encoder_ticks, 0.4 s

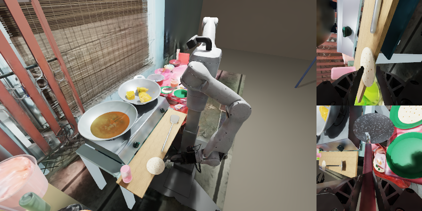R joints 72 -37 -157 -104 113 -5 60, 151 -397 415, 26 63 -73, 3 -76 -65, 20. L joints 157 -90 -115 -80 71 -25 47, 17 406 243, 89 28 -37, -31 -23 -92, 28. Camera -119 907 1103, 33 -71 -62, -91 -42 0
2870,1630,259,863,3336,1992,2728,20,3830,1027,745,1134,2852,1764,2578,28

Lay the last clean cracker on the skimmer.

2870,1630,259,863,3336,1992,2728,0,3803,1003,742,1171,2871,1804,2637,28
